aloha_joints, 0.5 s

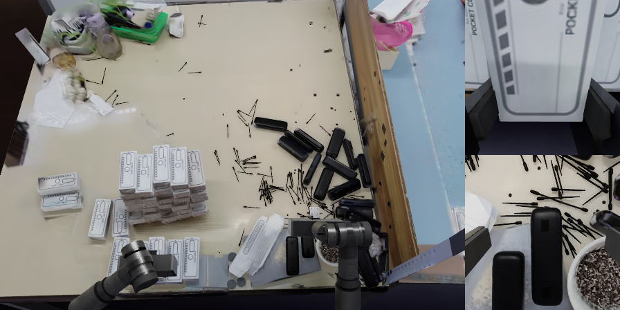R joints 111 -93 -93 -110 -4 107 5, 424 -267 112, 39 -2 -92, -5 -100 0, 80. L joints -94 -89 152 -123 -5 124 -65, 290 206 66, 1 0 -100, 1 -100 0, 45. Camera 25 -41 1354, 46 1 -89, -2 -100 -1
[-1.649, -1.553, 2.651, -2.140, -0.082, 2.159, -1.133, 0.57, 1.929, -1.619, -1.630, -1.912, -0.073, 1.867, 0.079, 1.00]

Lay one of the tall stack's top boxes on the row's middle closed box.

[-1.620, -1.584, 2.621, -2.121, -0.034, 2.160, -1.078, 0.49, 1.929, -1.619, -1.630, -1.912, -0.073, 1.867, 0.079, 1.00]
